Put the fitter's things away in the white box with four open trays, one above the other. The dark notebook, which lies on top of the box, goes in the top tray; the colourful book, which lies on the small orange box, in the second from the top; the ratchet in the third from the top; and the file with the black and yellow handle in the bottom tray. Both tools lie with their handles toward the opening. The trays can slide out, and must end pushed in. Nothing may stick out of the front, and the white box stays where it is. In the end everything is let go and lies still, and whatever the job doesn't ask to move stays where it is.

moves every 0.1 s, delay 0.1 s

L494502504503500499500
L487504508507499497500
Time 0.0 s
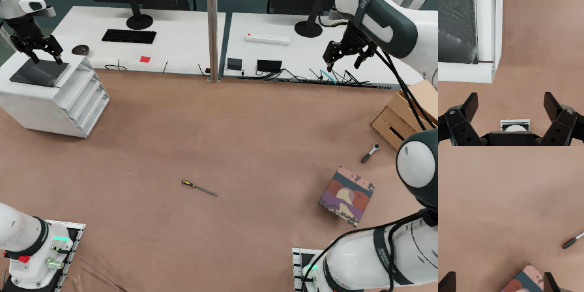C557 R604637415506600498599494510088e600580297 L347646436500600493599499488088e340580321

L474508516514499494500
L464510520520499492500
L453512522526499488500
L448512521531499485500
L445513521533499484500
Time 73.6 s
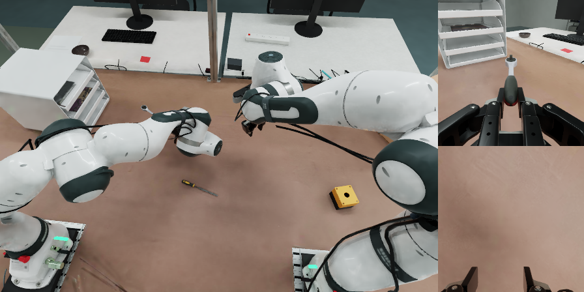C557 R539699398500600500582500557050e589582301 L432720433424523560562501578021e411634329

L496500496502498501490
L497499497502498501490
R498501501 L498500497
R498501501 L499501498
R498501501 L500502498
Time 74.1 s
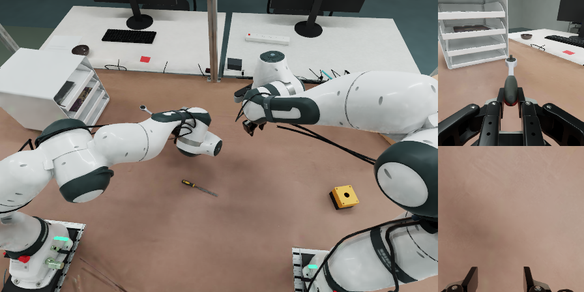C557 R539699398500600500582500557050e590582301 L431720433423522559561501579021e411634329

R498501501 L501502499
R498501501 L501502500
R498501501
R498501501 L501500502
R498501501 L501499502
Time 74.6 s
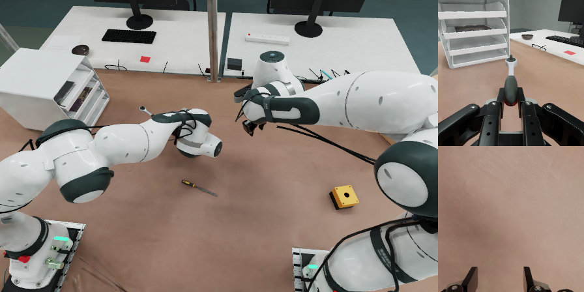C557 R539699398500600500582500557050e590582301 L431720432422521559561501579021e411634329

R499501501 L502499502
R499501501 L502499502
R499501501 L502499502
R499501501 L502499502
R499501501 L501499502
R499501501
R499501501
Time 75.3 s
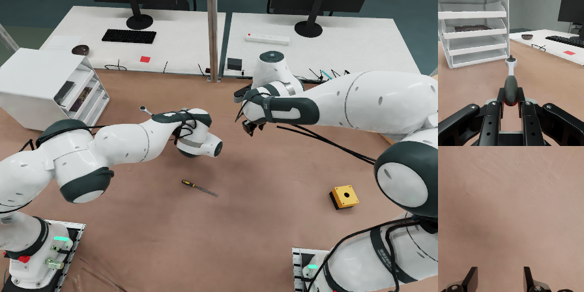C557 R539699398500600500582500557050e589582301 L431720432422521559561500580021e411634329

R499501501
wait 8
L491501504500498501490
L482501508500495501490
L463503516501490501490
L448505523501485501490
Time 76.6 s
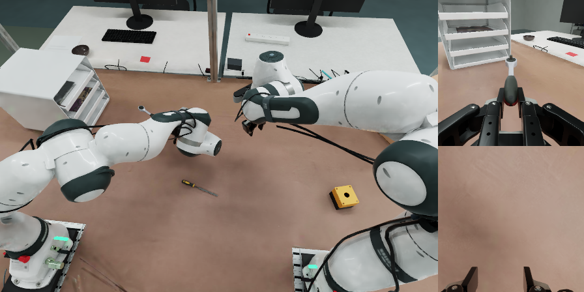C557 R539699398500600500582500557050e589582301 L427720434420520557558501581021e410636332

L433508528501480500490
L425510530500477500490
L427511528500478499490
L433511525500480499490
R493503494500498500500 L441510520499483499490
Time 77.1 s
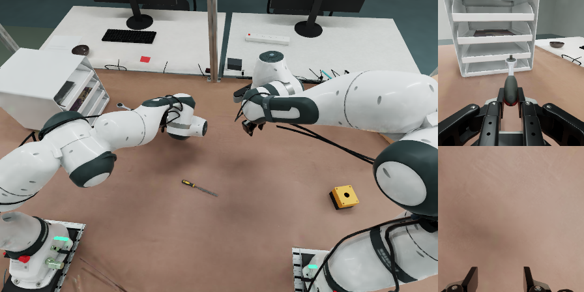C557 R539699398500600500582500557050e589582301 L400722446408518535536499593021e406640343

R486506489500497500500 L447509516499485500490
R471512477500492500500 L456507511498488500490
R460517468500489500500 L462506509498491500490
R447523456501485500500 L468504506498494499490
R440527449501483499500 L472503504499496499490
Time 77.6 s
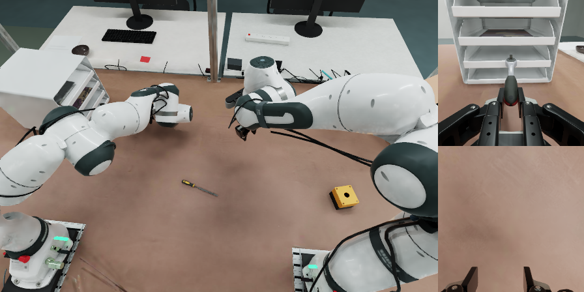C557 R528702391499600499577501564050e587582301 L381725452404517521522500598021e401644351

R437529446501481499500 L474502503499498498490
R437529446502481499500 L472503502
R438530449503481498500 L469503502
R439530451503481498500 L466502501
R442531455503482498500 L459500501498500497490
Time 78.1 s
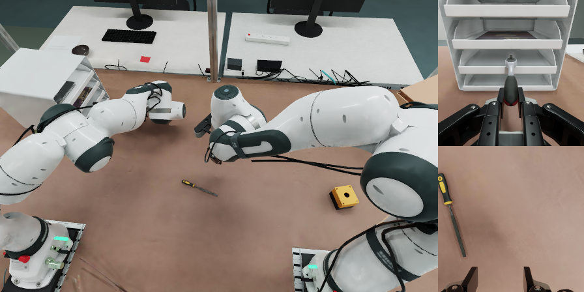C557 R501712369499600498558502581050e580585303 L372726455403516519520500598021e398644354

R443531459502483499500 L454498502499500497490
R453533472502487499500 L449496502499500496490
R461535483502490500500 L446495503499501495490
R473537495502494500500 L449495502499502495490
R481537502502496500500 L453495501499502494490
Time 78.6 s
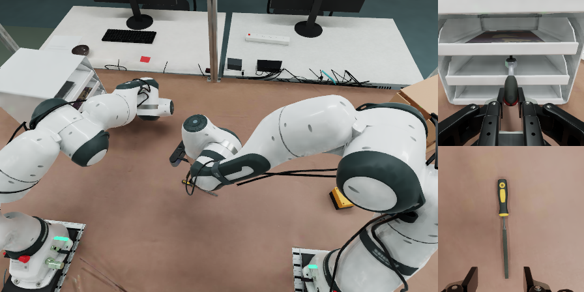C557 R484724354500600498543502590050e571590309 L355726459403518518518501598021e395640356

R488531506502498500500 L461496498500502495490
R492524508 L467498497500502495490
R495513508503500499500 L471500496500502496490
R497505507503500499500 L472501497500502496490
R498499506504500500500 L472502498501502496490
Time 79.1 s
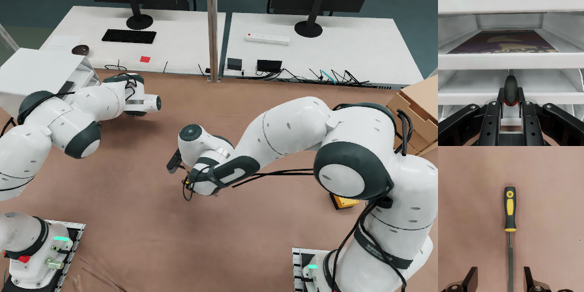C557 R481734355500600497542503591050e567596315 L343726461404521517518502598021e391635358

R499497505504499500500 L471502498501502496490
R501497504504499499500 L473502498501502496490
R501498504504499499500 L473504497500502495490
R501498502 L481503495500502496490
R501498501 L488501494501502496490
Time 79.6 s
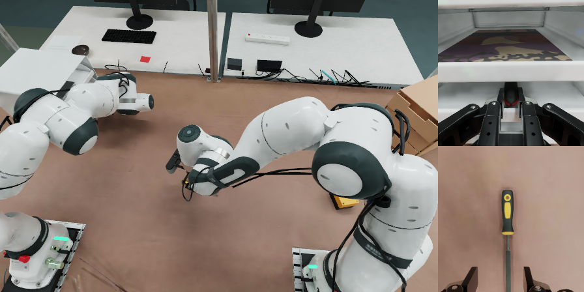C557 R480734356500600499542501591050e566596315 L335727463404523517518502598021e388634360

R501498501 L495499493501502497490
R502498501 L498499493501502497490
R502498501 L498498493501502497490
R502498500 L498498493501502497490
R502498500 L497499491
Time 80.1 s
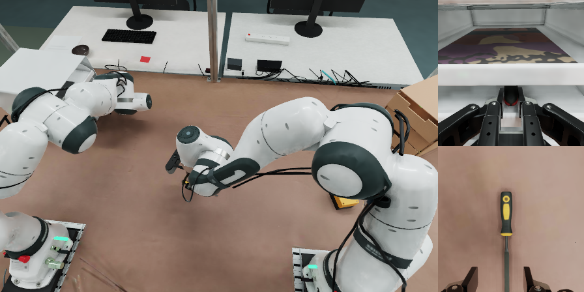C557 R480734356500600500542500591050e566596315 L335727464405525518519500598021e387633360

R502498499 L495499489
R502498499 L494501489
R502498499 L494502492
R502499499 L495503497
R502500499 L497502501
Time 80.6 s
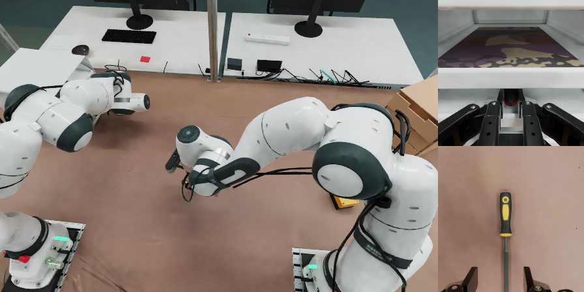C557 R480733356500600500542500591050e566596315 L334727460405526518519500598021e387629359

R502501498 L499500503
R502501498 L501500504
L501500504
L501500504
L501501504
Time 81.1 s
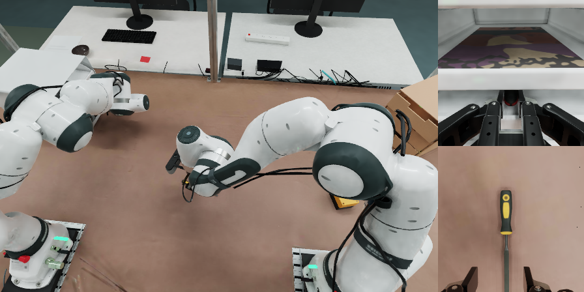C557 R481734356500600500541500591050e566596315 L333727460405526518519500598021e387629359

L501501503
L501501503
R494504504 L501500503500501501524
R488509507 L501500503500500501524
R479515511 L500499503500500501524
R471521515 L500499502500500500516
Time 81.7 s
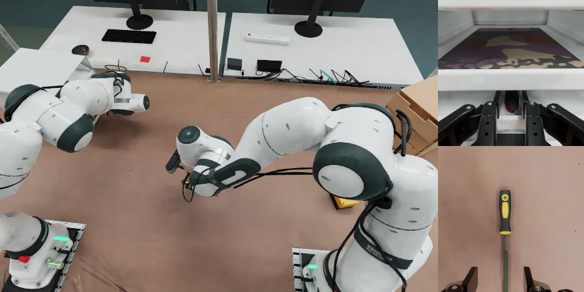C557 R480733357501600501542499591050e565597315 L333726461405525519520500598041e388629358

R469527515 L509498499
R471531514 L517497496
R478533511497499500500 L529494493
R484533509 L537492489
R488530507 L539491486
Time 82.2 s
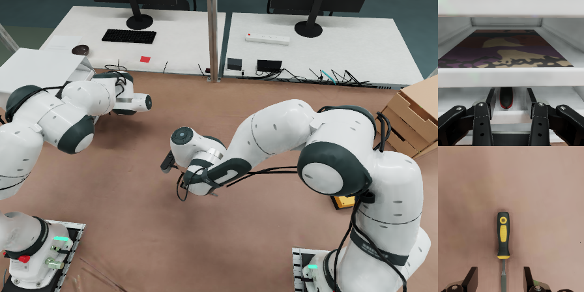C557 R474740360500600501541499591050e561602319 L339724462406524522522499597045e389629357

R489527506 L539492484498497499500
R490522505 L531496483497496498500
R490519504 L523499484497495497500
R490515504 L512502485496494496500
R490513504 L505504487496494496500
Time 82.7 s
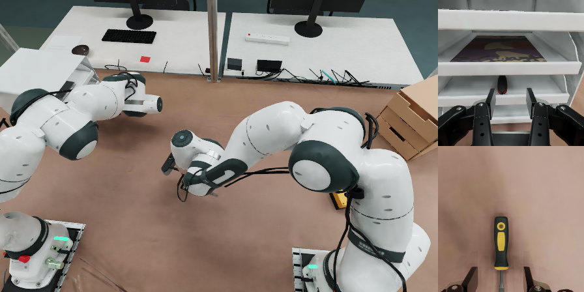C557 R474745360501600500541500591050e559605321 L351720461406521525525497597045e393629354

R490511504 L501506487495494496500
R491511504 L500506487495494496500
R491511504 L500506487495494496500
R491511504 L500506488495494496500
R492510504 L501505491496496497500
R494508503 L501503494497497497500
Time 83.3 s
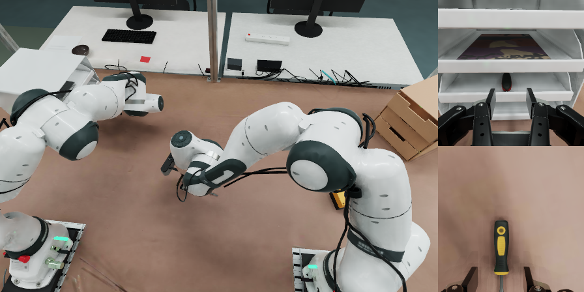C557 R473746361500600500541500591050e558607322 L351721458405524521521500598045e393629354

R496505502 L500501496
R498501501 L500500498
R500498500
R501496499
R502496499
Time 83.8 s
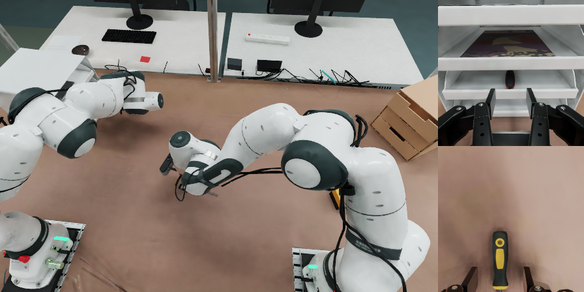C557 R471748361500600499541501591050e557609324 L351722458405526518519501598045e392628354

R503497499
R503497499
R503497499
R503497499
R503497499
R503497499
R503497499
R504498498
R504499498
R504500498
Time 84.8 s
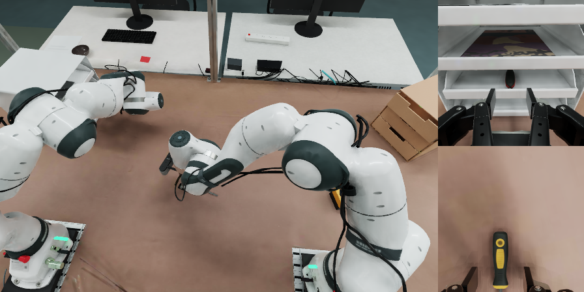C557 R471748361500600500541500591050e557609323 L351722458405526518519501598045e392628354

R502500499
hold
hold
hold
hold
R500500500500501500480
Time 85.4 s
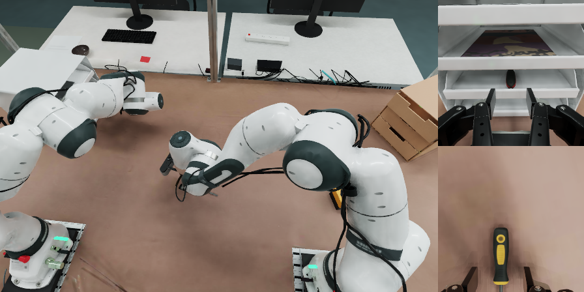C557 R472748361500600500540500591050e557608323 L351722457405526518519501598045e392628354

R500500500500500500480
R500500500500500500481
hold
hold
hold
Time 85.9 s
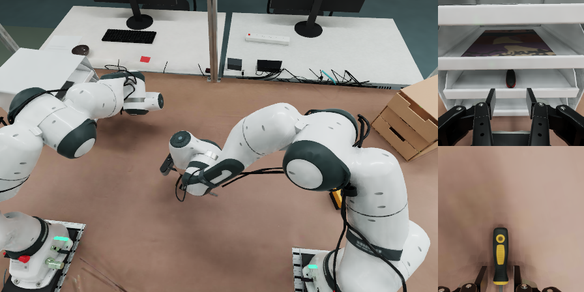C557 R472748361500600500541500591030e557608323 L351722457405526518519501598045e392628354

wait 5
R500500500500500500470
R500500500500500500470
R500500500500500500471
R500500500500500500485
R500500500500500500485
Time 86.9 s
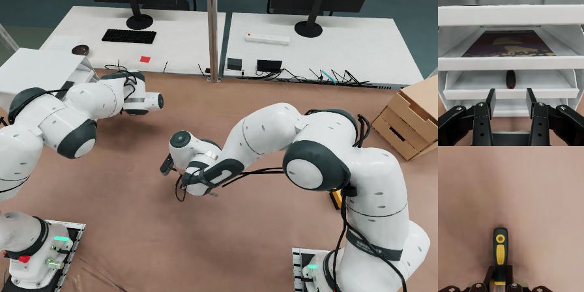C557 R472747361500600500541500591015e558607322 L351722457405526518519501598045e392628354

R500500500500500500485
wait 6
R500490500
R500480500
R500460501
R501444500499499500490
R507437505498490500490
R513437510498481500490
R523453522497467500490
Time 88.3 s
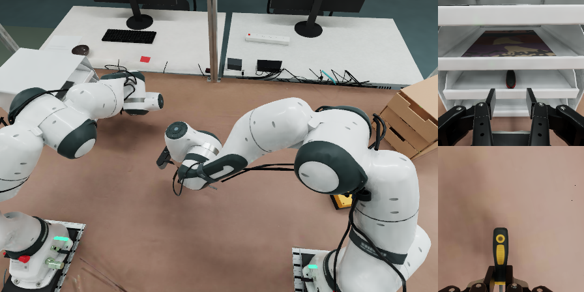C557 R472730365501600503534497594015e563601319 L351722457405526518519501598045e392629354

R529470531496458501490
R532484537495451501490
R532492540495448501490
R530493541495446501490
R527491541496445501490
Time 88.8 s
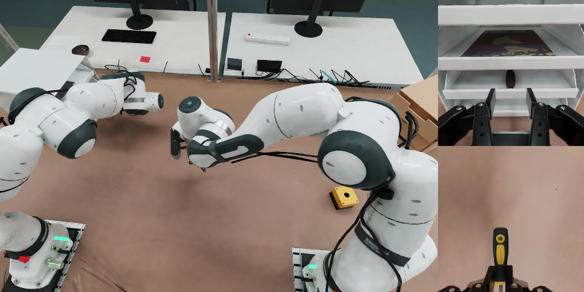C557 R486721380501600502475498597015e572597320 L351722457405526519519501598045e392629354

R524489543497444501490 L509499496501503501500
R522488546497444501490 L518498492501505501500
R521489547498445501490 L537496482501510501500
R519491547497447501490 L552494474500515501500
R515495544497452502490 L568490465500520501520
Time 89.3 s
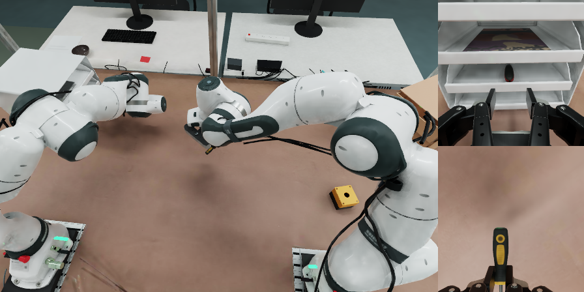C557 R499715396502600502419501558015e580597324 L359723455407525525526500597045e395627349

R512497541497457502490 L577487457500522500520
R507499535497464503490 L582486452500524500520
R504500530497469503490 L582487451499524499507
R500500524497476503490 L581488452499524499500
R498501519497481502490 L579488454499524499500
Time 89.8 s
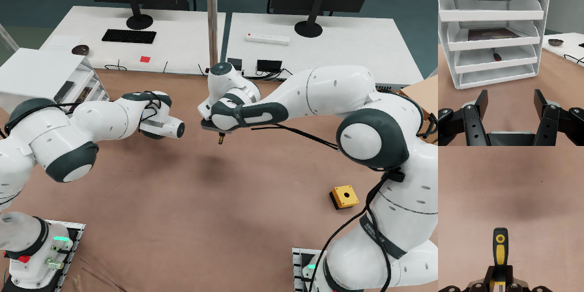C557 R507713407502600502401502517015e585599329 L392720440418522552553499585065e402620333

R495501514497488502490 L579488456499524499500
R492502510497492503490 L579489457499524499500
R491503508497495503490 L580488458499524499500
R492503507498496503490 L581488458499524499500
R493503507498497503490 L582488459499524499500
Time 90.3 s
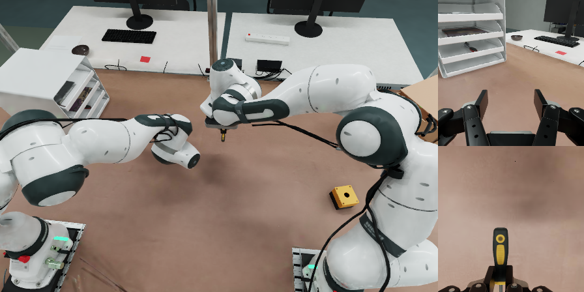C557 R507713409502600502400502509015e586600330 L424718424437522575577500564065e405615319

R493503507498497503490 L583487459499524499500
R494504506498498502490 L583487459500524499500
R495504505 L585486460500524500500
R497503503 L587486461500524500500
R498501500 L589486462500524500500
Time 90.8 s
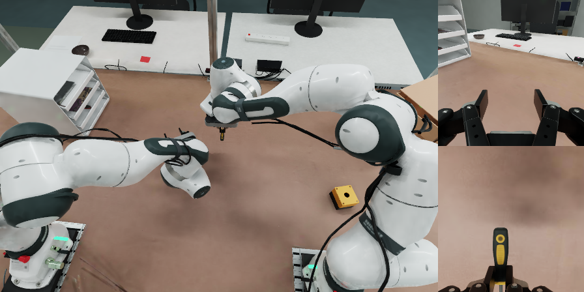C557 R506714411500600500400500506015e586602333 L455716408464522591593499537065e406614309

R499499499 L591486462500524500500
R501497498 L592486463500523501500
R501497498 L589487465501522502500
R502498498 L586488468501521502500
R503498499 L573493480501518502500
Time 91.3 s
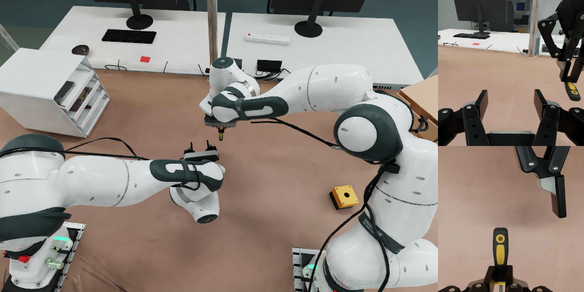C557 R505714411500600499400500506015e586603334 L487712392492522597600498508065e408615302

R503498499 L561496491501515502500
R503498499 L544499508501510502500
R503498499 L533501520501506502500
R503498499 L523501526501503501500
R503498499 L517500528
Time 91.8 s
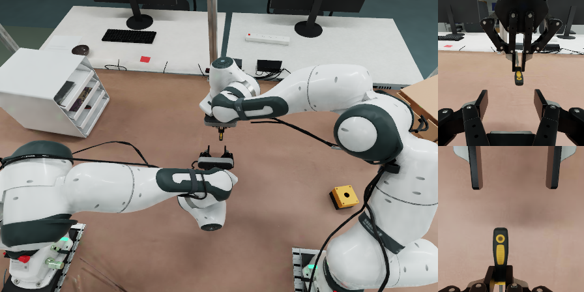C557 R505714411500600500400500506015e586603333 L501713391505522597600499495065e410619302

R502499499 L514498521
R502500498 L513496513
R502501498 L512494507
R502502498 L512493504502502501500
L511493504
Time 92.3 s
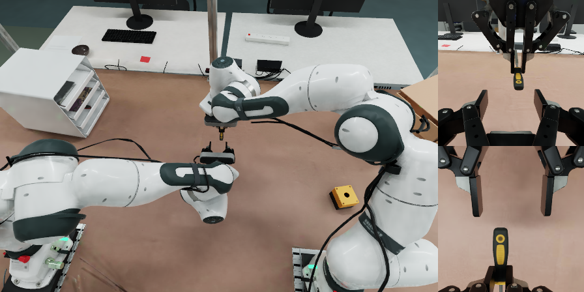C557 R506713410501600500400501506015e586603333 L501714395505522597600499496065e411621304

L511493504
L509494504
R497500501 L506496504
R497500501 L502499503
R497500501
